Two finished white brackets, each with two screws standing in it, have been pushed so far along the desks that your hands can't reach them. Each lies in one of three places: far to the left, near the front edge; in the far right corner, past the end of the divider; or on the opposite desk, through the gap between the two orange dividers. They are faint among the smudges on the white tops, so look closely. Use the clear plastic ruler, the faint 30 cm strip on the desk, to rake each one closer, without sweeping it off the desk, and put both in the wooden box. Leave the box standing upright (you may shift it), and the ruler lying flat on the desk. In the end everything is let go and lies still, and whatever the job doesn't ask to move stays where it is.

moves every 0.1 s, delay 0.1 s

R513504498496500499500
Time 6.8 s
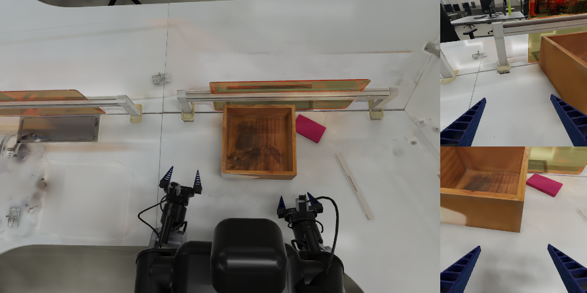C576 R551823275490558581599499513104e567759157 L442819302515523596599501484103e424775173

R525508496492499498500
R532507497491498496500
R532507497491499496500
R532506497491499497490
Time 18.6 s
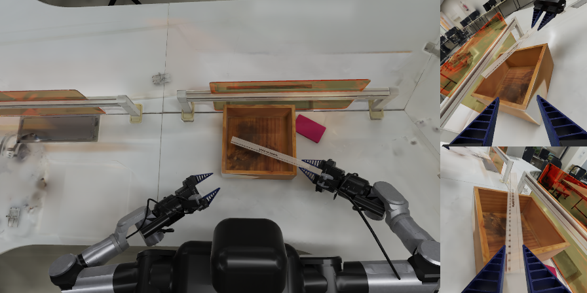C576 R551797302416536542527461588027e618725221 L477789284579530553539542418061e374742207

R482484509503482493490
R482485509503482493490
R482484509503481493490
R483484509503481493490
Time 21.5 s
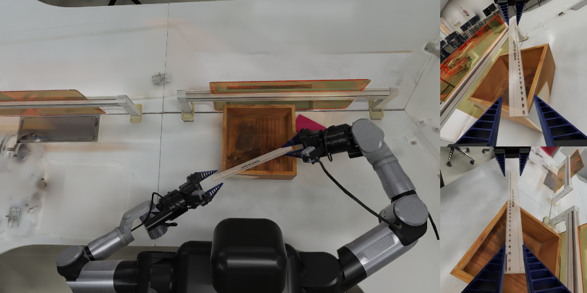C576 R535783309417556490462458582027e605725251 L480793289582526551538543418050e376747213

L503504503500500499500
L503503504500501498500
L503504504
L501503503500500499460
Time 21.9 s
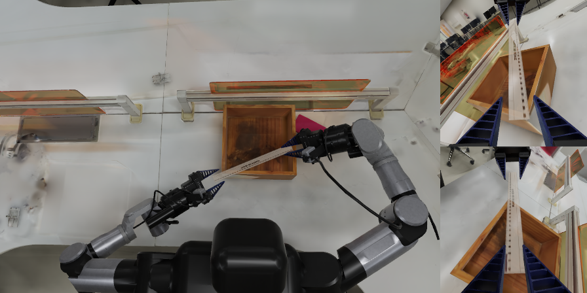C576 R535783309417556490462458582027e605725251 L481795290583525551538542418050e377749214

L501500501500500500460
L500500500500500500463
L500500500500500500473
L500500499500500500473
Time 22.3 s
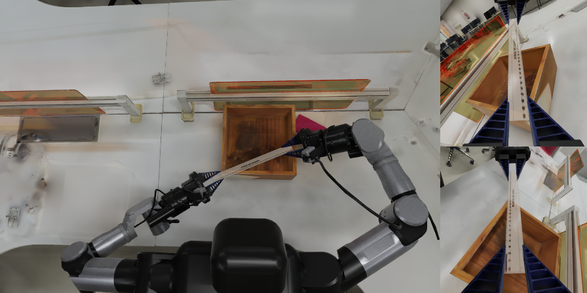C576 R535783310417556490462458582027e605725251 L482795291583524551538542418027e377750215

L500500499500500500473
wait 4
R500500501500500500525
R500500500500500500525
R500500501500500500521
hold
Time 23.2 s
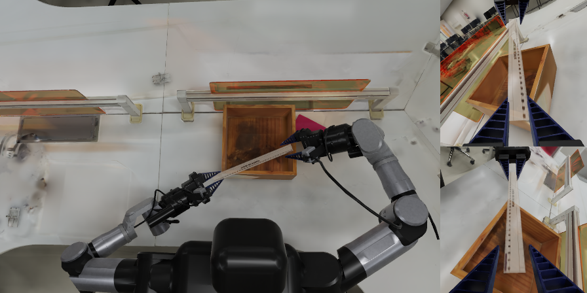C576 R535783309417556490461458582050e605725251 L482795290583524551538542418027e377750215

hold
hold
hold
R510493501500500500521 L491501497
R520486503500500500521 L482503493
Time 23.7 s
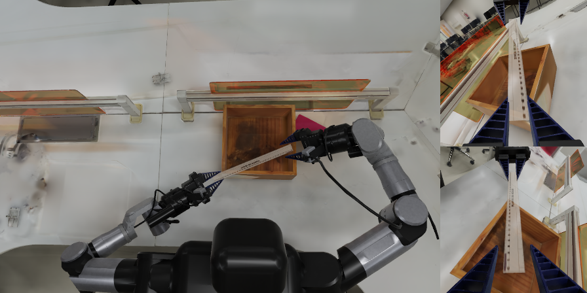C576 R536782309418556489461458582059e607725249 L481795290583524551538542418027e377749212

R526495498501508504512 L471505493498493498490
R525509489502515508500 L466504495496486496490
R526520479498516509500 L465502495495484494490
R524518479496515510500 L465501495495484494490
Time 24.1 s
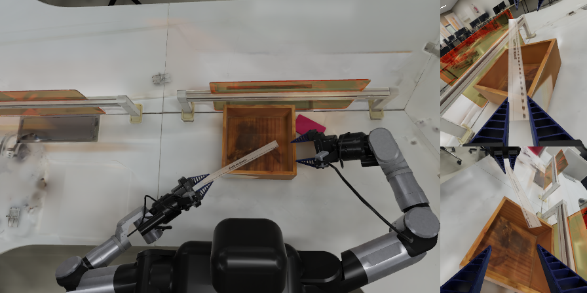C576 R547783306412547504479453586071e612724240 L468796288575523562552537423027e377747200

R526517480494514510500 L464502494495484495490
R527517480493514510500 L465501494495484495490
R527515481491513509500 L465501494495484494490
R529516481489512507500 L465501494495484494490
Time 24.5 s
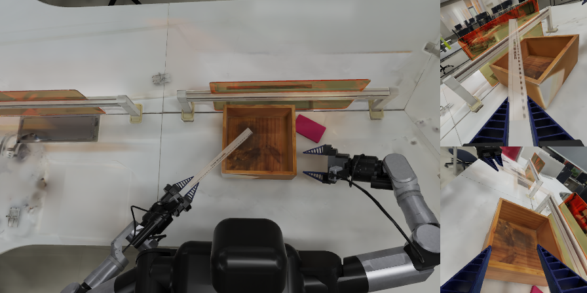C576 R556789298408534518503460592071e616725229 L453797286561523576571527435027e382745184

R522510486492508504500 L464501494494484494490
R514507491494505501500 L465501494494484494490
R510504494496503501500 L465501494494484495490
R510505493496503501500 L465501494494484495490
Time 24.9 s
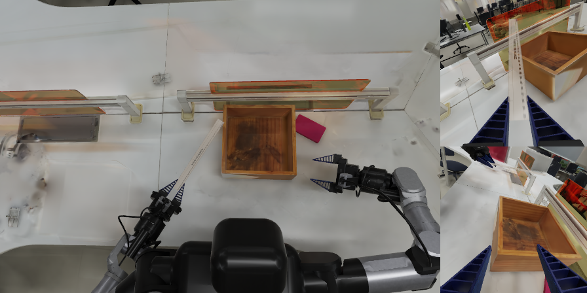C576 R563792293408532522512468594071e617725225 L439798285544526586586516451027e388743171

R511505492496503500500 L465500494494484494490
R511505492495503500500 L465501493494485494490
R511505493495504499500 L465501493494485495490
R510505492496504499500 L465501493493484495490
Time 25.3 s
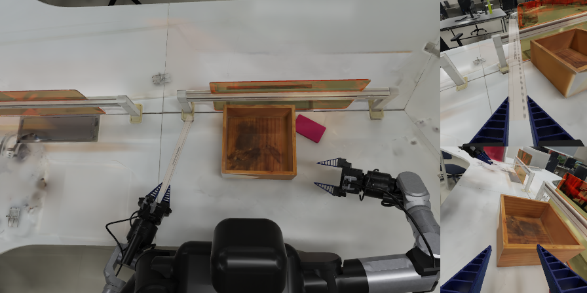C576 R567794291409533525516474595071e617724223 L424798282527531591595505470027e395740163

R506503495 L465500493493484494490
R502502498 L465499493494485494490
L465500493494485495490
L466500493494485495490
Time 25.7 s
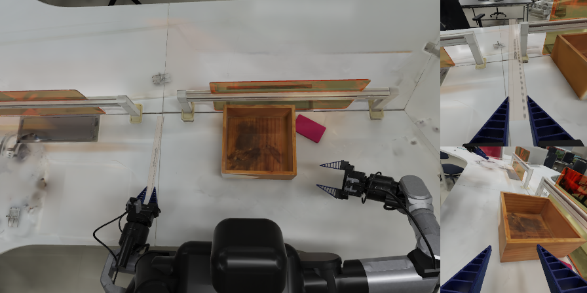C576 R568794289410534526518475595071e618723222 L410799280509540591600495493027e402740157

L466499493494485495490
L465498492494485495490
L465498492494485495490
L466498493494485495490
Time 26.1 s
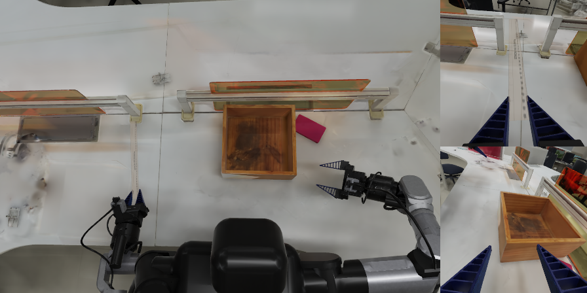C576 R568794289410534526518476595071e618723222 L395800277492549587598488516027e408743154

L467497494494485495490
L467497494494485496490
L466497493494485496490
L466497493495485495490
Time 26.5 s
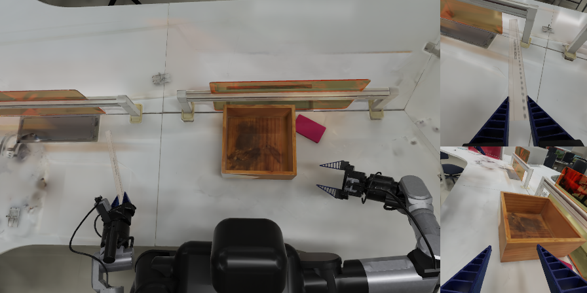C576 R568794289410534526518476595071e618723222 L381800273477559578591484539027e409748156

L466497493495485495490
L465498492494485495490
L466497492494485495490
L466497492494486496490
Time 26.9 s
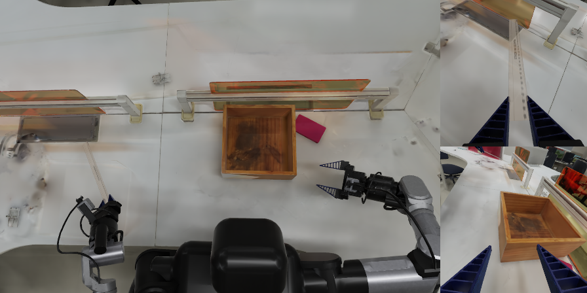C576 R568794289410534526518476595071e618723222 L367799270466567565579482559027e403751161

L466497492494486496490
L465497491494485495490
L465497491494485495490
L465497490494485495490
